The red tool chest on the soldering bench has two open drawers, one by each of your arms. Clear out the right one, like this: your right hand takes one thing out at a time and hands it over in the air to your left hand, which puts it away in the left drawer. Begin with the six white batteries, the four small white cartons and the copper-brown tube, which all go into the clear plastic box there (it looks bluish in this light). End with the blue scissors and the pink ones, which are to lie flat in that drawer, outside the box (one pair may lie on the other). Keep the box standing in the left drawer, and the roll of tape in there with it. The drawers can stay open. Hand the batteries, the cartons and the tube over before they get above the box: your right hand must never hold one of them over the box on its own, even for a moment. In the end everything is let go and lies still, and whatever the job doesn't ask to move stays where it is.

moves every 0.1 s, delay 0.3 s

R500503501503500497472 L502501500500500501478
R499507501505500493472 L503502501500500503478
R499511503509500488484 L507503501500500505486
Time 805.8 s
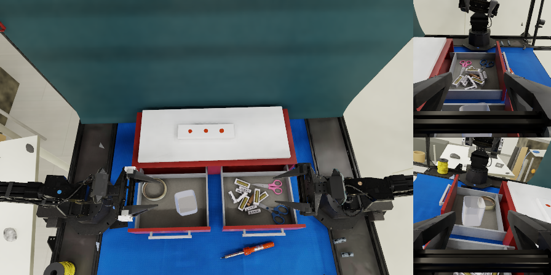C566 R552685290400504498498481598063 L466684287600508501501498400063

R498510504512500485500 L510502501501500506500
R497510505513499483500 L511500501501500506500
R497511506513499482500 L512499502501499507500
R496512506513497482500 L512499502501499507500
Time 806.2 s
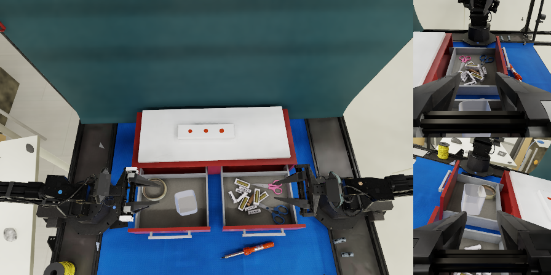C566 R552689290401515498494474596036 L466686287599512501501497400041

R497512506512496482500 L512499502501499507500
R497511506509496482500 L511499501501500506500
R497512506508497482500 L512498501500500506500
R496512506509496482500 L512498502501500506500
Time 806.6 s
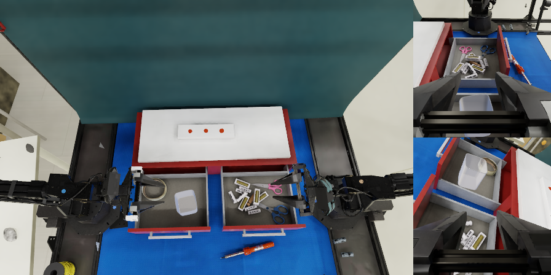C566 R552695291407537500483457589036 L470688287598521501502498400041

R496511506510494482500 L512498502501500506500
R497511506509493482500 L511499502501499507500
R497511506509494482500 L511498501500499506500
R497512506508493482500 L512498502500499506500
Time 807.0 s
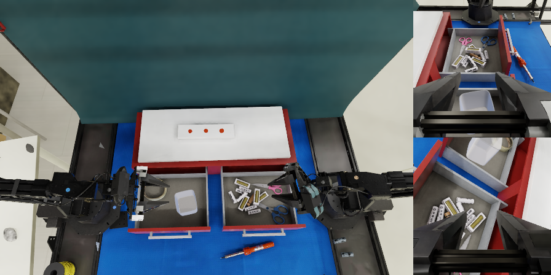C566 R552701292418557500466451581036 L473689288595530502502498400041

R497512505508491481500 L512497501501500506500
R497511506507491482500 L512497501501500506500
R496511506506491482500 L512497501501500506500
R497512506505490482500 L512497502501500506500
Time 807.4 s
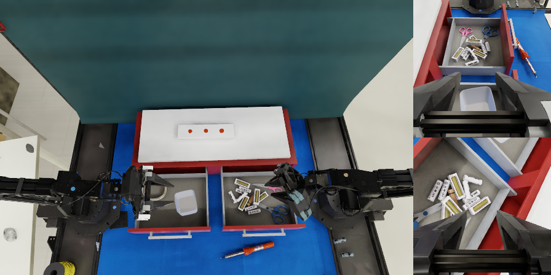C566 R552707294434575501447452570036 L476691288592539502503498400041

R497512506505490482500 L512497502501500506500
R497512506504490482500 L511497502501500506500
R497511506503489482500 L512496502501500505500
R497512506502489482500 L511496502501500505500
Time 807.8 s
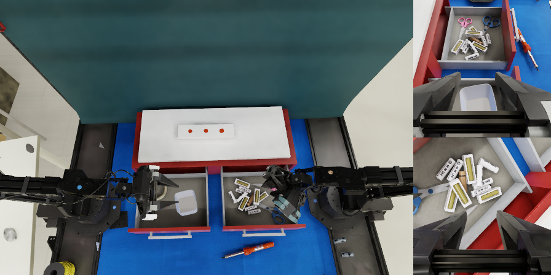C566 R551713295453588501427461557036 L479693288588548502503499400041

R497512507501489482500 L512495502501500505500
R497513507500488482500 L512495502501500506500
R498514506499488482500 L512496502501500506500
R498515506498488482500 L511495502501500505500
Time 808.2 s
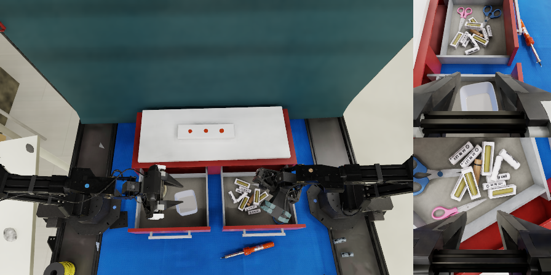C566 R551719296476597500412478543036 L483695289583556502503499400041

R497516506498488483500 L511495502501499505500
R497516505498492488500 L509495502501500503500
R498514504499496494500 L508494502500500502500
R498511503499498498500 L506492501
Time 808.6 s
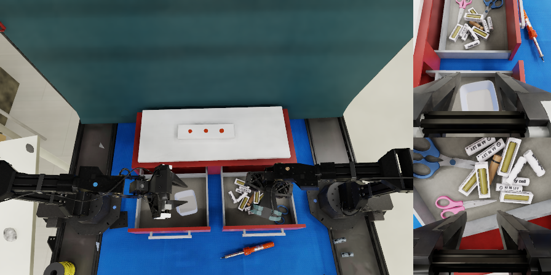C566 R551726297499600497404500527036 L486696289577564502503500400041

R498508502 L505491501500500500500
R499506502499499499500 L504491501
R500506502 L504492501
R501506502 L505492501501500499500
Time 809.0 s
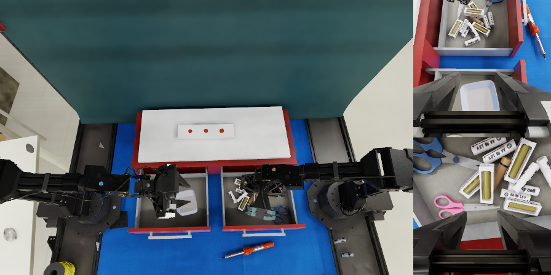C566 R550731298509600497403509521036 L487697289574567502503499400041

R500506502499500499500 L504491502
R502505502 L504491501
R502503501 L503491501
R502500501 L503490501
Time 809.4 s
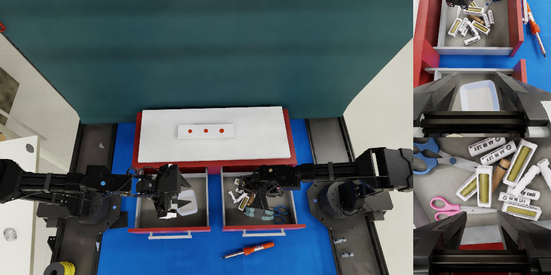C566 R550734298510599497402511519036 L488698289573569502503499400041

R502498501 L503490501
R502498501 L503491501
R502498501 L502492501
R502498500 L501494501
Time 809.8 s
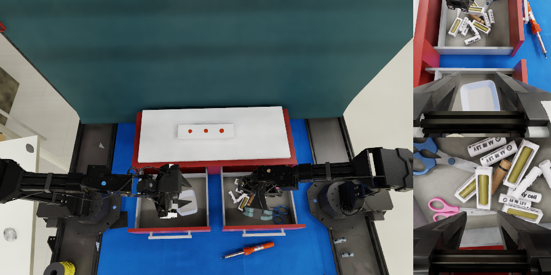C566 R550736298511599496402511519036 L488698289573569502503500400041

R501498500 L500496501
R500498500 L500497500
R500497500
R500497500
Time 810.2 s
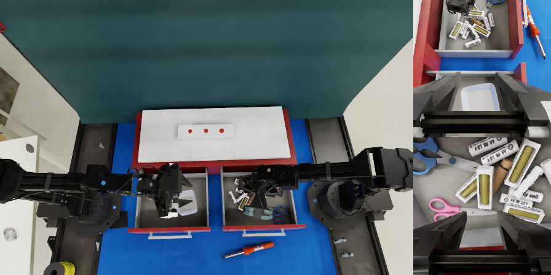C566 R550736299511599496403512519036 L489696289574568502503500400041

hold
hold
hold
hold
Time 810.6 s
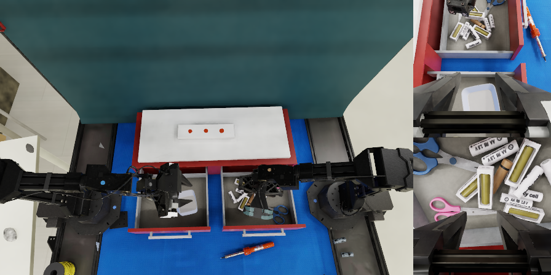C566 R550736299511599496403512519036 L489695290574567503503500400041

R499503499
R499506499
R499507499
R499510498
R500511497
R499512497499501498500
R500512497
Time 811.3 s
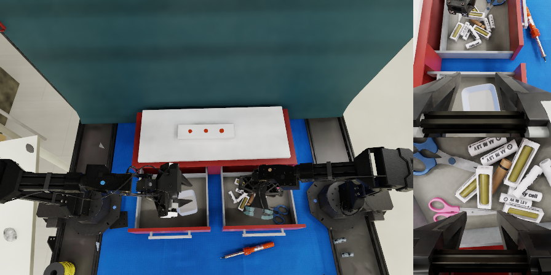C566 R550736299510599496402511520036 L489695290574567503503500400041

R500513498
R500512498
R500513498
R501513499
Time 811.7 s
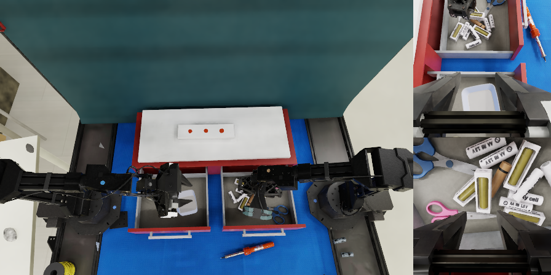C566 R550738298510599495403511520036 L489695290574567503503500400041

R500512498
R501513498
R501513498
R502512498
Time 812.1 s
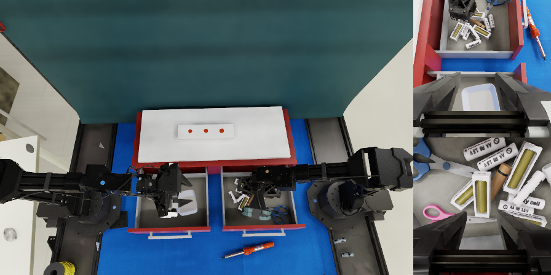C566 R550741298510599495403511520036 L489695290574567503503500400041

R502512498
R502513498
R502512498
R501509498
